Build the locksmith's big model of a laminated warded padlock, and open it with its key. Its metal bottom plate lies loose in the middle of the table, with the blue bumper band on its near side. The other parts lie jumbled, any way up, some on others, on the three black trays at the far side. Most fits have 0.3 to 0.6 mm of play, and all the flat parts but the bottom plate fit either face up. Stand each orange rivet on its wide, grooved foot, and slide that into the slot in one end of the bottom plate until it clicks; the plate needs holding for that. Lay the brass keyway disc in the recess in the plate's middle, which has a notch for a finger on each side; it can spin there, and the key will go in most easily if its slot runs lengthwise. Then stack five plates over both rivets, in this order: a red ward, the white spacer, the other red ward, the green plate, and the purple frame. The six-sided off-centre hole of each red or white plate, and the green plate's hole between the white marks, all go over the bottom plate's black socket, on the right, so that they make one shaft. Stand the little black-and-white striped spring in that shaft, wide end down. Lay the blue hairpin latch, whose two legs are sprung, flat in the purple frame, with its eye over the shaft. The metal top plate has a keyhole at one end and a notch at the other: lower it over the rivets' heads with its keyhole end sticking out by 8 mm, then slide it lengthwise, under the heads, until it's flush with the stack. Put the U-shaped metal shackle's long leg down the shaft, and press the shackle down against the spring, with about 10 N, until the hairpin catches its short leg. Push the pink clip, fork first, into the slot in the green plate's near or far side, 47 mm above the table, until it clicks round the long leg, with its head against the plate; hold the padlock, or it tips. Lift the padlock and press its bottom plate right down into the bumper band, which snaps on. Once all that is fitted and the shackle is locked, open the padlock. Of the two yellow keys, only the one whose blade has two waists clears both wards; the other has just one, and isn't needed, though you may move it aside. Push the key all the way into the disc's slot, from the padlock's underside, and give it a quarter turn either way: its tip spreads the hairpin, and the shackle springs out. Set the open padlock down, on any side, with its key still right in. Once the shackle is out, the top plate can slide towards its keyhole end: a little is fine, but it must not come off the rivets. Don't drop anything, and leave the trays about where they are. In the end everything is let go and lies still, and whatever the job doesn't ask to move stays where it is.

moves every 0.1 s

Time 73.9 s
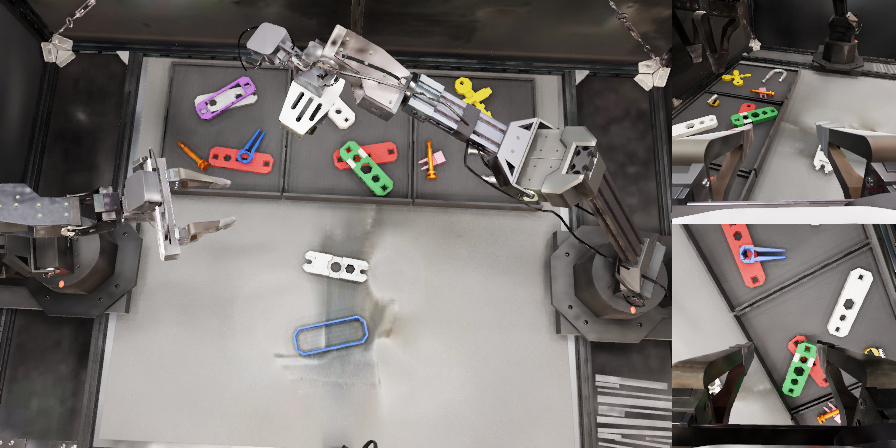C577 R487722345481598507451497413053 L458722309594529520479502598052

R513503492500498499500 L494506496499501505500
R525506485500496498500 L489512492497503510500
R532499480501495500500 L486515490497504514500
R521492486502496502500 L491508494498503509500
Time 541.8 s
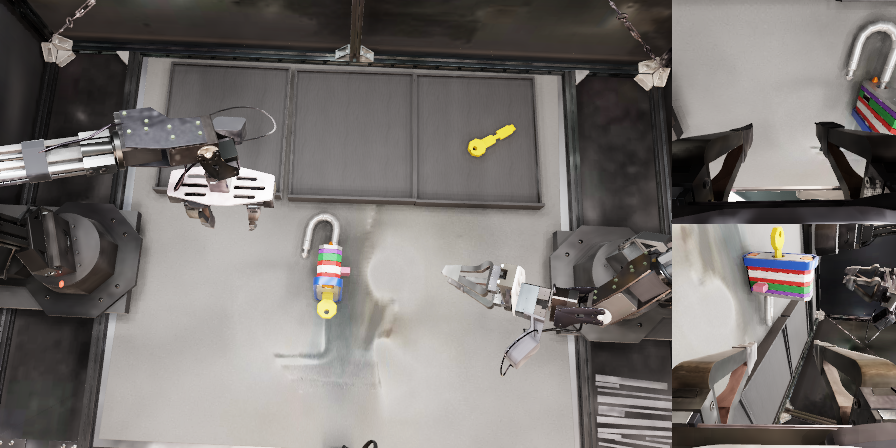C577 R542735282410536525533593486048 L457730300499597477400500505052

hold
hold
hold
hold
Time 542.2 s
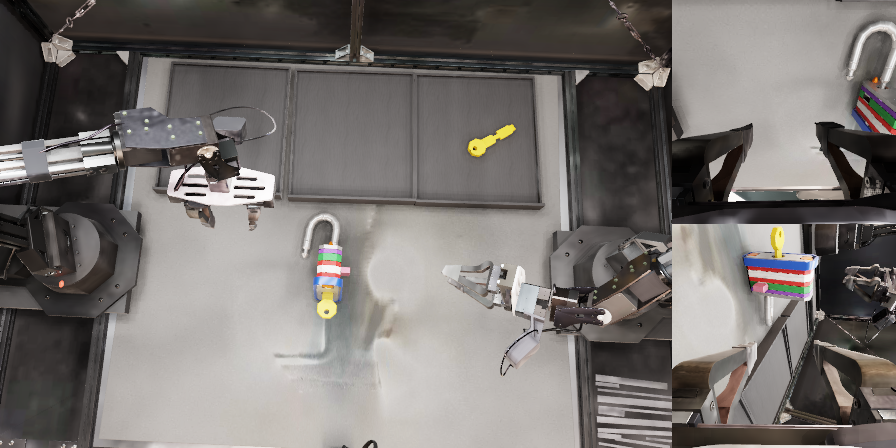C577 R542735282410536525533593486048 L457730300499597477400500505052

hold
hold
hold
hold
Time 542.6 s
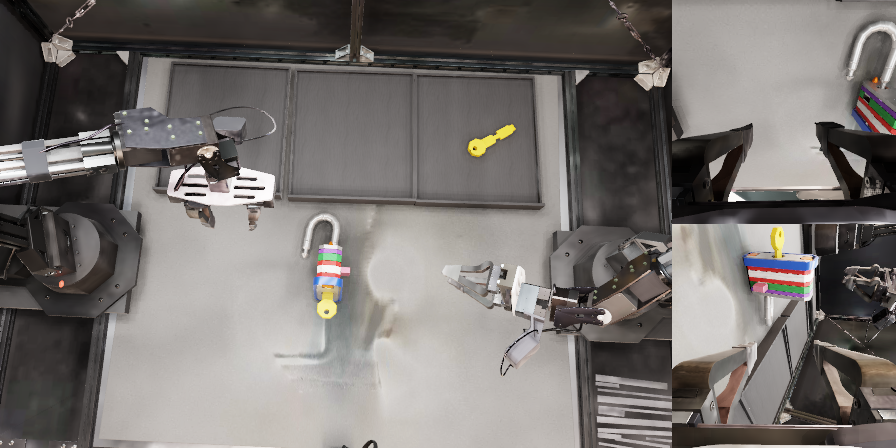C577 R542735282410536525533593486048 L457730300499597477400500505052

done
